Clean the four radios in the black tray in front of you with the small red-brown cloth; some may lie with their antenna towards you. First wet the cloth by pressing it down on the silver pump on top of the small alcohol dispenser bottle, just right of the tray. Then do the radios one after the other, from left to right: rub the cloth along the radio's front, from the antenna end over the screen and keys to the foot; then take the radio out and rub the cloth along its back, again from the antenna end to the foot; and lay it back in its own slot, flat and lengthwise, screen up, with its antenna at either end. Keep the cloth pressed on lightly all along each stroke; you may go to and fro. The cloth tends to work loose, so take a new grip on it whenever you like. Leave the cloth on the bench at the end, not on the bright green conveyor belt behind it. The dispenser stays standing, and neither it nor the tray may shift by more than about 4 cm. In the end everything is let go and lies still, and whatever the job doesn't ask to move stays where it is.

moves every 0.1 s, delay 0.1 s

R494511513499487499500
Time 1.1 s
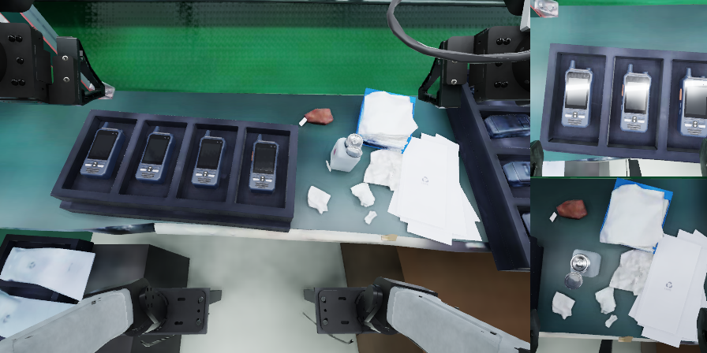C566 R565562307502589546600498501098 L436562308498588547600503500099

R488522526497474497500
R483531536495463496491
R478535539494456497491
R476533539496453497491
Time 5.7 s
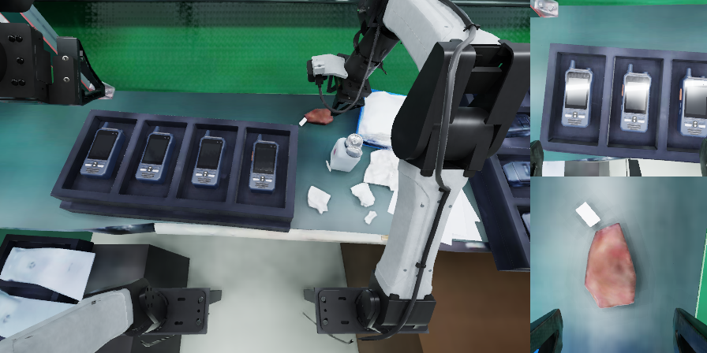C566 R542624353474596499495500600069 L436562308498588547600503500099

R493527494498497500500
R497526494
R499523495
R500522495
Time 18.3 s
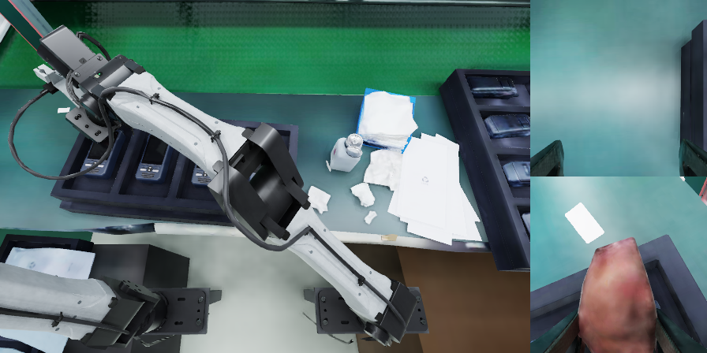C566 R410612328433572520543516589043 L369588311502587549600500496073

R501521502499501497490
R502523501498501496490
R503530501498501496490
R503536500498501496490
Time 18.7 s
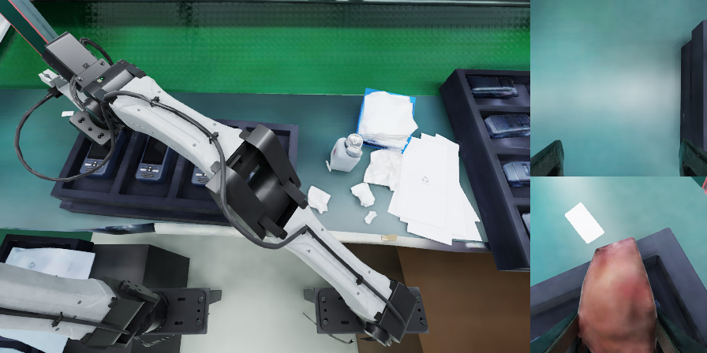C566 R410614328433572520543516589043 L369588311502587549600500496073

R504537489497501495490
R506537478496501493490
R505537469496501492490
R504537461495501491490
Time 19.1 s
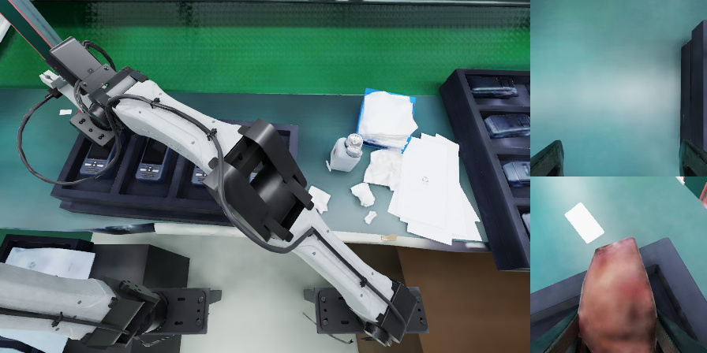C566 R409614329431568524544513589043 L369588311502587549600500496073

R503538453493500491490
R501537445491498491490
R500538440489497491490
R498538436489496492490
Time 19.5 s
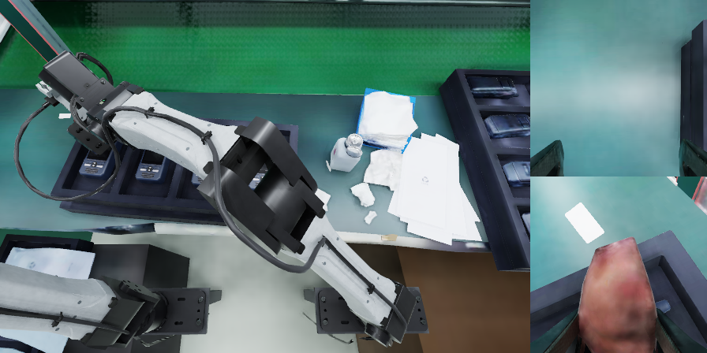C566 R410614325433567530548510587043 L369588311502587549600500496073

R497538435489495492490
R497539432489494492490
R496539430489493492490
R497540429488493492490
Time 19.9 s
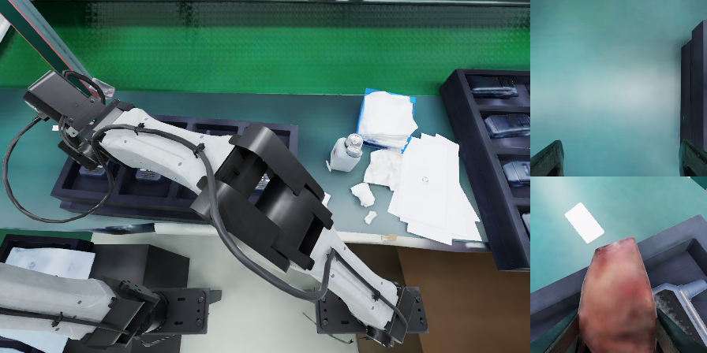C566 R409613316433567532550509586043 L369588311502587549600500496073

R497540429488492492490
R498540428488492492490
R499540437488492492490
R501540446488492492490
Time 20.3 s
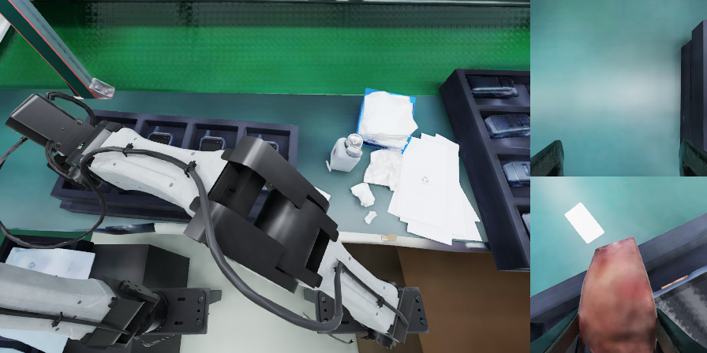C566 R407613307433567532551509586043 L369588311502587549600500496073

R502539454489492492490
R503539457489492492490
R503539457489492492490
R502539457489492492490
R502539457489492492490
R502539457489492492490
R502538445489492492490
R501536433489492492490
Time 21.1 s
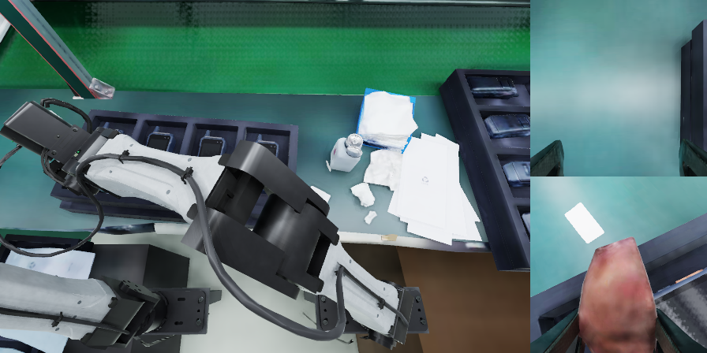C566 R407613306434567533551509585043 L369588311502587549600500496073

R506511438488492492490
R512486451488491492490
R517461469489493495490
R514433490493496501490
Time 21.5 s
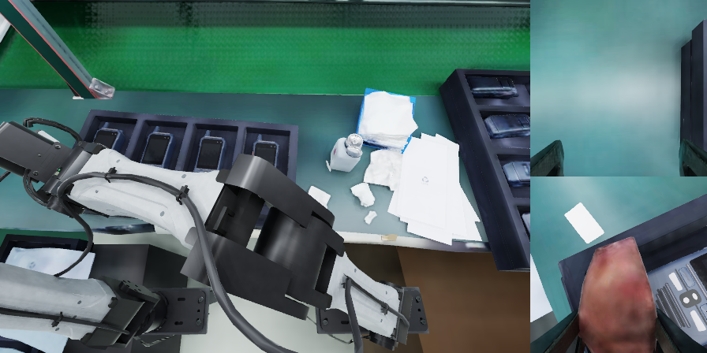C566 R411615293442578522547511587043 L369588311502587549600500496073

R517421514489504509490
R519412534485511516490
R528432549477518517490
R531454553471522516490
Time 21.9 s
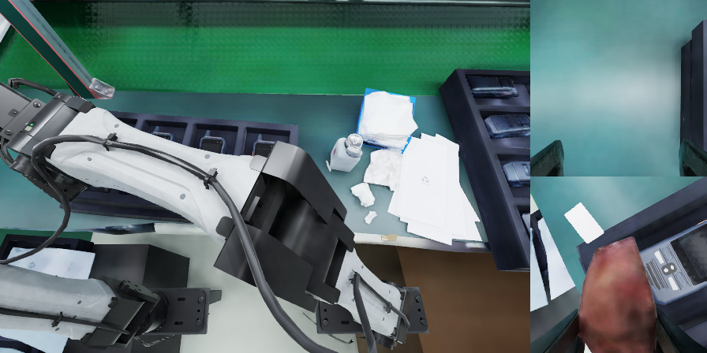C566 R418599301440579515554526580043 L369588311502587549600500496073

R531472546466522515490 L527502500500501500500
R528478540464522515490 L554504500500502500500
R526482539463522515490 L578504498
R525488540462521515490 L586496500500502501500
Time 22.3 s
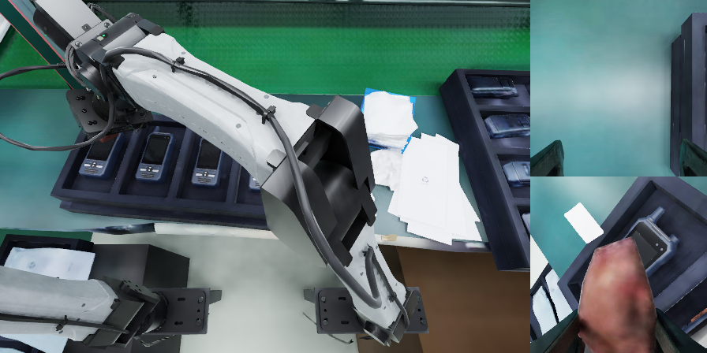C566 R429594318433574507566556550043 L381592311504587549600499493073

R525496541461521513490 L583499498499501501500
R526501541460521512490 L578507496
R526499541460521512490 L566519496497498500500
R526496542461521513490 L554527496497496500500
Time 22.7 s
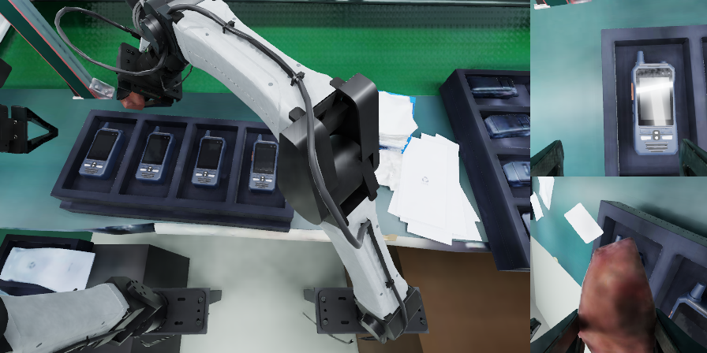C566 R439595335425567498566574507043 L408591312506586551599501487073

R526494543462522514490 L536534495497495500500
R527494543462522514490 L525538495496495500500
R526494535462521513490 L513527494496495500500
R526493529463519513490 L508515493497496500500
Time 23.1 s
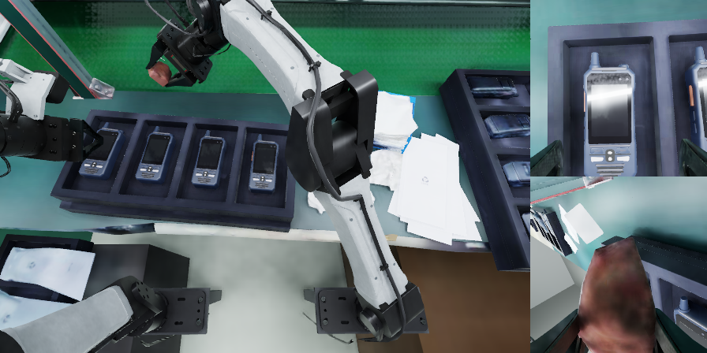C566 R449596351417556497553577464043 L417602313506586550599499488073

R523490517465516511490 L504505494498497502500
R521487509468514510490 L504504495499498502500
R513489502477508508490 L504503495
R508492496484504505490 L504503495
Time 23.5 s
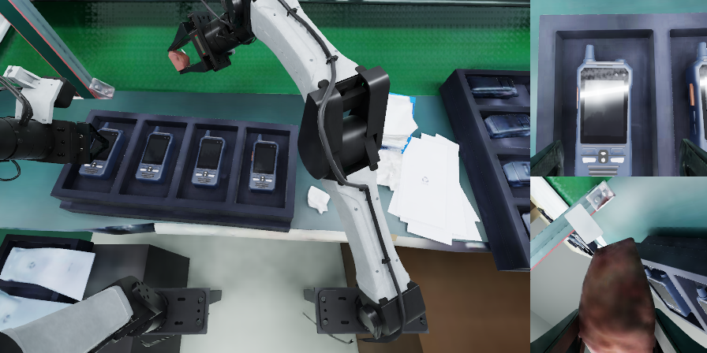C566 R456597357412547495538564433043 L417602313506587549600499490073

R503485495493501504490 L504503495
R502485496497500503490 L504503495
R502485497 L504503495
R503485497 L503502496
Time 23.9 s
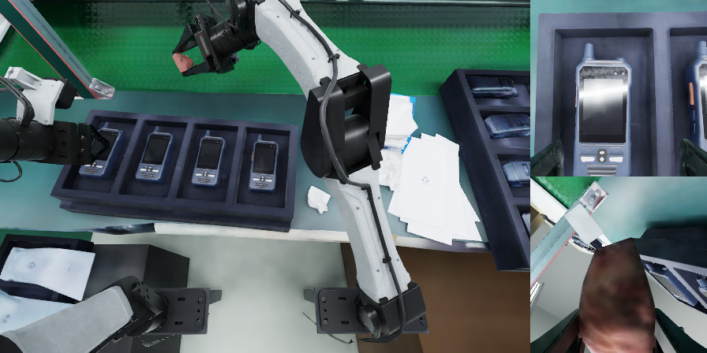C566 R456596356411546494536560429043 L418602312505587549600500490073

R503485498 L501502497
R503485498 L501501498
R502485498 L501501499
R502485498
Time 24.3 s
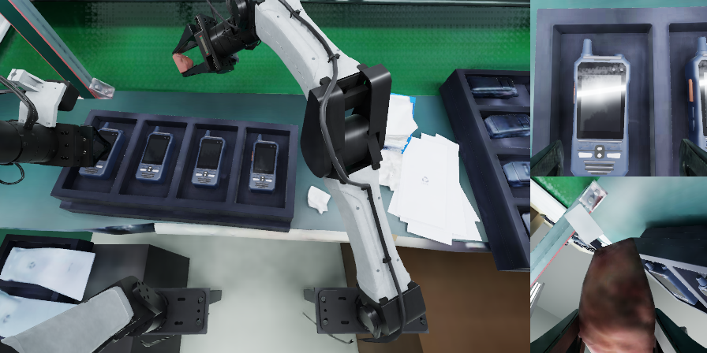C566 R456596356411546494536560429043 L418603311504587549600501491073

R502485498
R503485498
R503485498
R503485498
R503485498
R502485498
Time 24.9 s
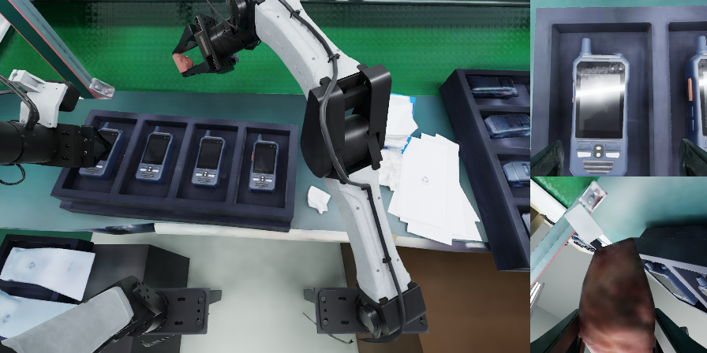C566 R456596356411546494536560429043 L418603311504587549600501491073

R502485498
R503485498
R503485498
R502485498
R502486498
R503485498
R503485498
R503485498
R502485498
R502485498 L495510505
R503485498 L491520510500502500500
R503485499 L490529510498502499500
R503485498 L491535508496503498500
R502485498 L494533505497503498500
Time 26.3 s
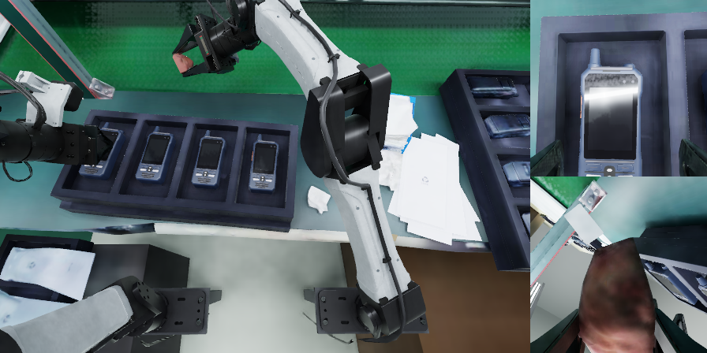C566 R456597356411546494536560428043 L416609316503586550599503490073

R502485498 L496529502498502498500
R502485499 L498525499498502498500
R502485499 L499522498498501498500
R502485499 L499517498498501498500
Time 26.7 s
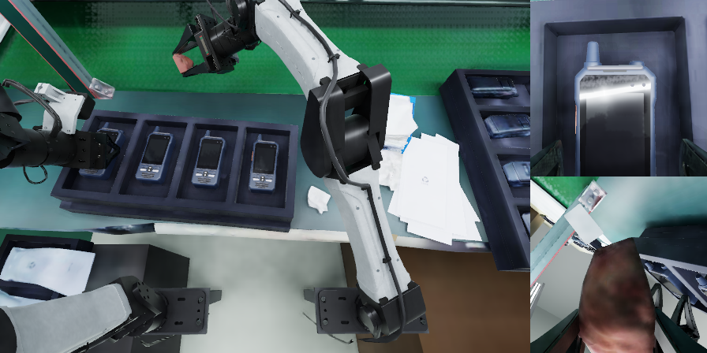C566 R456597356411546494536560428043 L415616317503586550599503489073

R503485499 L499514497498501497500
R503485499 L499511498498501498500
R502485499 L499509498
R502485498 L499508498
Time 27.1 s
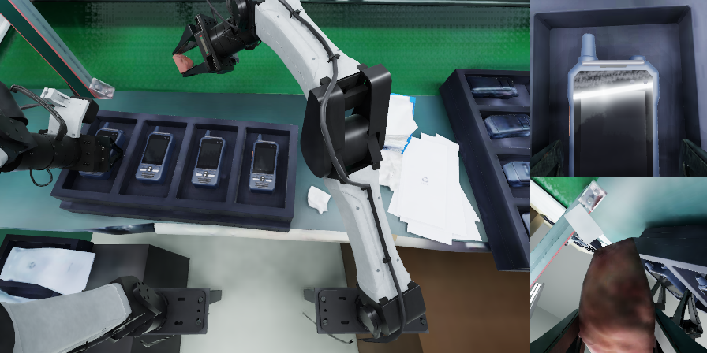C566 R456597356411546494536560428043 L415618317503587549599503488073

R502485498 L499507498
R502485499 L498507498
R502485499 L498507498
R502485499 L498507498
R502485499 L499507498
R503485499 L498507498
R503485499 L499505499
R502485499 L498504499
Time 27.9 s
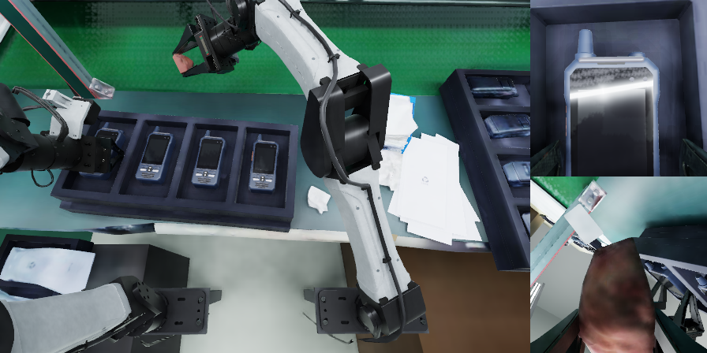C566 R456597356411546494536560428043 L415618316504587549599502488073

R502485498 L499504499
R502485498 L499504499
R502485499 L499504499
R502485499 L499504499
R503485499 L499504499
R502485499502500502490 L499503499
R502485499
R503485499
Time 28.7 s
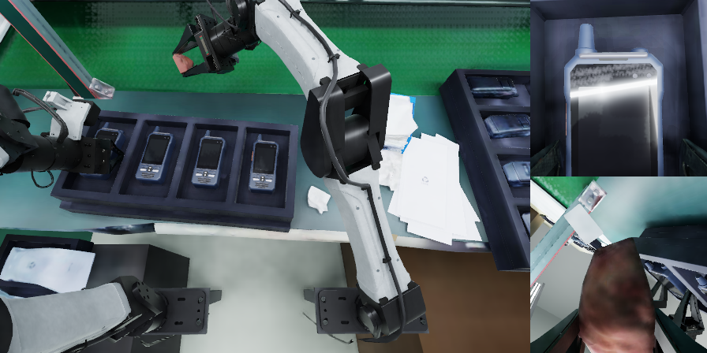C566 R456597356411546494536560428043 L415619316505588548599501488073

R503485499
R503485499
R503485499
R503485499
R503485499
R503485499
R503485499
R503485499
R503485499 L500500500500500500460
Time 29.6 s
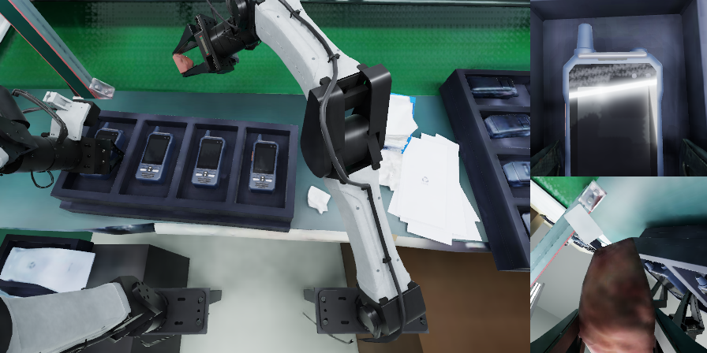C566 R456597356411546494536560428043 L415619316505587548599501488073

R503485499 L500500500500500500460
R502486498 L501500500500500499460
R501486498 L501500500500500499460
R502486498 L501500500500500499460
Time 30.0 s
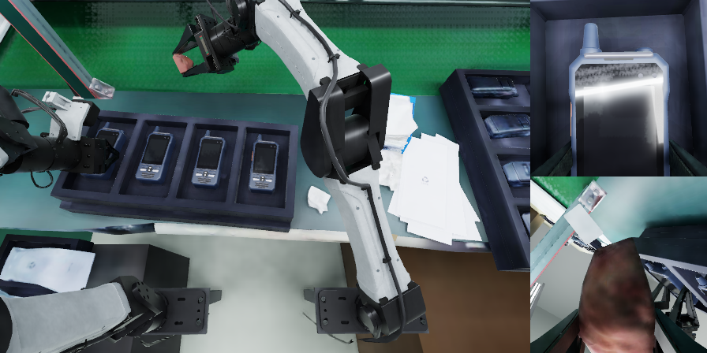C566 R456597356411546494536560428043 L415619316505587549599501488054

R502486498 L501482500
R502486498 L501464500
R502486498 L499445503
R502486498 L495431510506500503490
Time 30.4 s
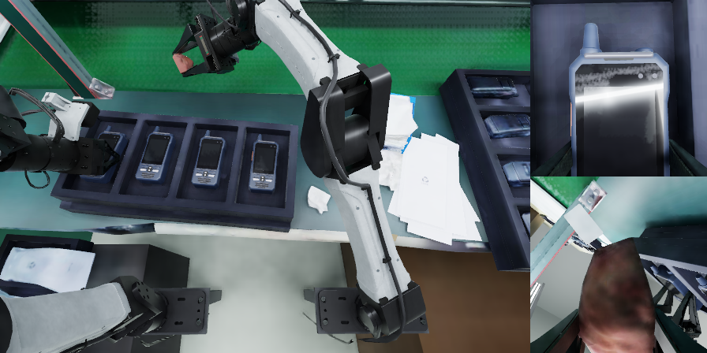C566 R456596356411546494536560428043 L417616313510591541599495488054

R502486498 L498423517509496497490
R502486498 L505424519509493490490
R502486498 L515440521509488479490
R502486498 L521456524508485470490
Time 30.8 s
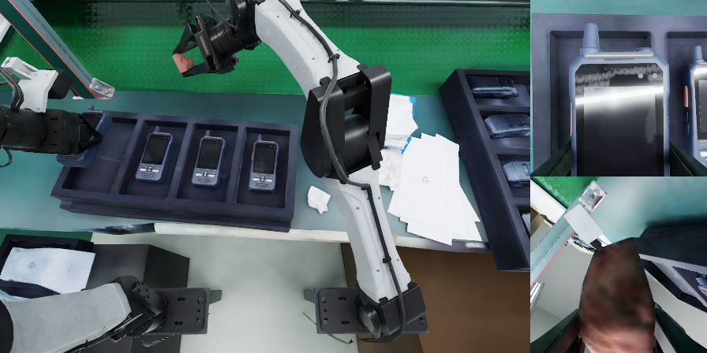C566 R456596356411546494536560428043 L417599315513589544599490491054

R502486498 L526470523505484463490
R502486498 L528473522504483460490
R502486498 L530470523504483460490
R502486498 L530467523504483459490
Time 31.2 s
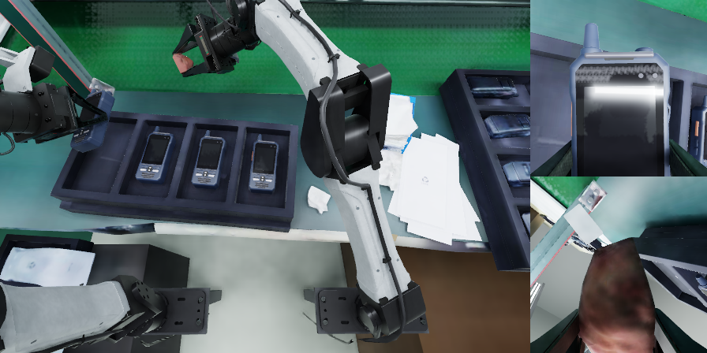C566 R456596356411546494536560428043 L425594321537578550588453509054

R502486498 L531466523505483459490
R502486498 L532468522504484457490
R502486498 L536473516501485455490
R502486498 L538472513499486453490
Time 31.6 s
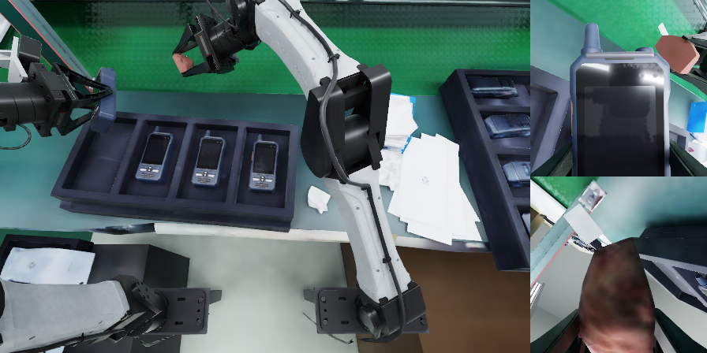C566 R456597356411546494536560428043 L430589329552558563562424520054

R502486498 L542468511499487453490
R502486498 L544465508498488451490
R502486498 L544467504494489449490
R501486498 L542473502489490446490
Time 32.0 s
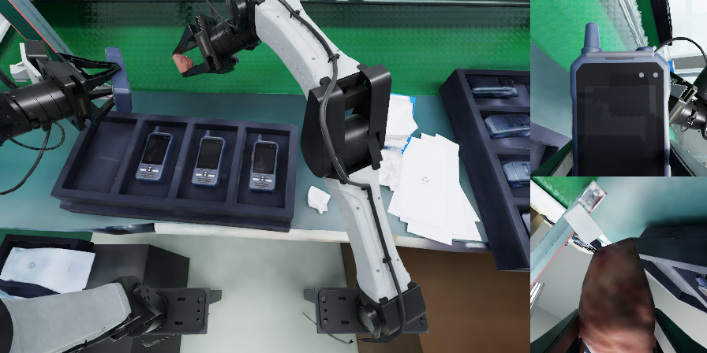C566 R456597356411546494536560428043 L438583336558528577528405514054

R501486498 L531482498486494457490
R501486498 L520489496484497469490
R502486498 L511490497489499482490
R502486498 L509486498496500492490
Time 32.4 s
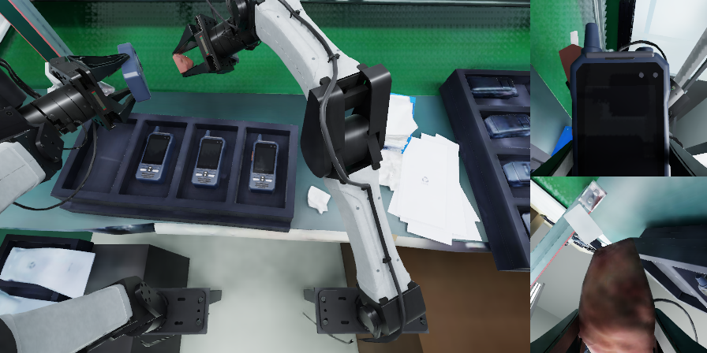C566 R456596356411546494536560428043 L444582337560517578493404526054

R501487498 L509486498500501497490
R501489498 L508486498
R501490498 L508486498503501500490
R502490498 L508486498503501500490
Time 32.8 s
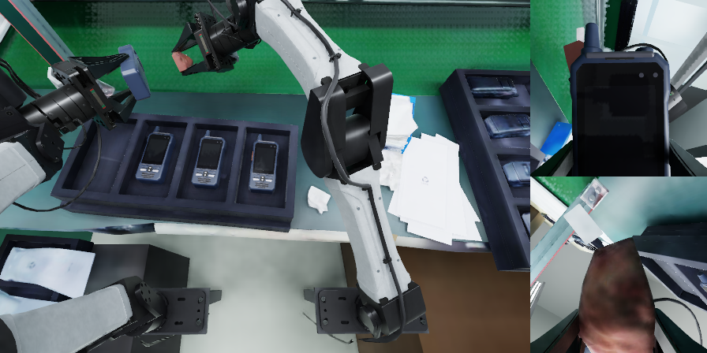C566 R456595356411545494536560429043 L444582337561517578489405529054

R502490498 L508486498503501500490
R501490498 L508486499503501501490
R501490499 L508485499504502501490
R501491499 L508485499504502502490
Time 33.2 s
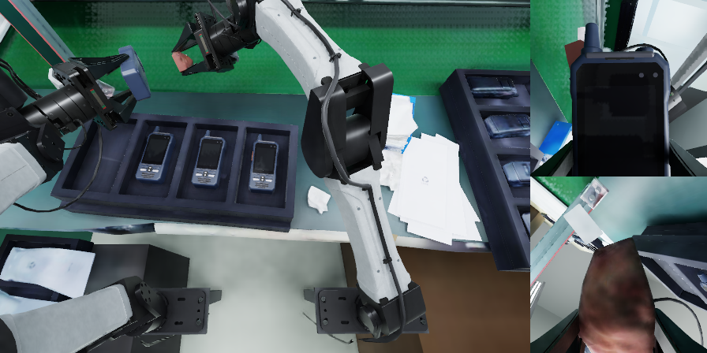C566 R456595356411545494536560429043 L444582337561517578489405529054

R501490499 L507485499504501502490
R501491499 L507485499504501502490
R501491499 L508485499504502502490
R501491499 L508485499504502502490
R501491499 L507485499504501502490
R501491499 L507485499504501502490
R501491499 L508485499504502502490
R501491499 L508485499504502502490
R501491499 L507485499504501502490
R501492499 L507485499504501502490
R501494499 L507486499504502502490
R501495499 L507485499504501502490
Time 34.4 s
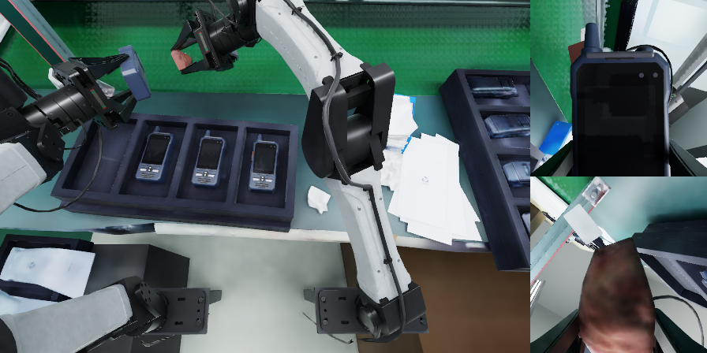C566 R456594356411545494536561429043 L444582337561517578489405529054

R501496500 L508485499504501502490
R501497500 L508485499504502502490
R501497500 L507485499504501502490
R501497500 L507485499504501502490
R489497499499500501490 L507485499504501502490
R477498499498501501490 L507485499504501502490
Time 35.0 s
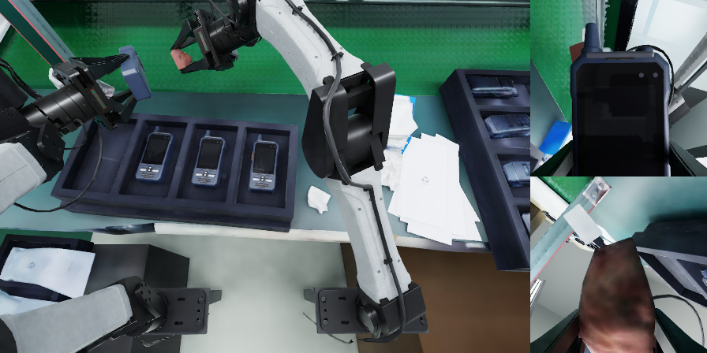C566 R456594356411545494535561429043 L444582337561517578489405529054

R470498498 L507485499504501502490
R464509495497501501490 L505488499503501501490
R467524494494501498490 L502492500
R474531494492502496490 L501495501
